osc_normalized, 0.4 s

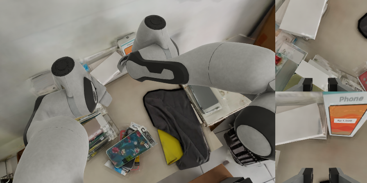R 672 -106 162, 11 18 -98, 18 -97 -16, 21. L 622 121 159, 4 -12 -99, -81 -58 4, 21. Camera 250 89 962, 35 -17 -92, -43 -90 0

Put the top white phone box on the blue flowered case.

[0.172, -0.026, 0.001, 0.000, -0.022, 0.018, 0.45, 0.174, -0.063, -0.001, 0.013, -0.004, -0.157, 0.42]
